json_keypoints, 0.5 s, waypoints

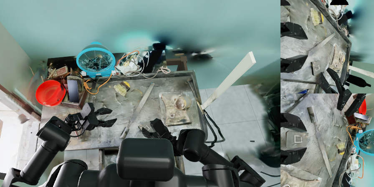R 331 -20 82, 53 48 -70, 67 -74 0, 50. L 368 174 132, 42 -65 -64, -84 -54 -1, 50. Camera -21 -3 1192, 45 3 -89, 3 -100 -1
{"right": {"points": [267.9, -77.4, 166.5, 308.0, 5.6, 82.1, 354.7, -46.3, 82.2]}, "left": {"points": [317.9, 251.7, 209.1, 338.3, 155.6, 132.1, 397.0, 192.9, 132.5]}}

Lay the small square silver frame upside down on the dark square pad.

{"right": {"points": [237.5, -105.6, 210.0, 277.0, -22.4, 125.4, 324.1, -74.2, 125.4]}, "left": {"points": [318.9, 252.6, 209.5, 338.6, 156.0, 132.6, 397.9, 193.6, 132.6]}}
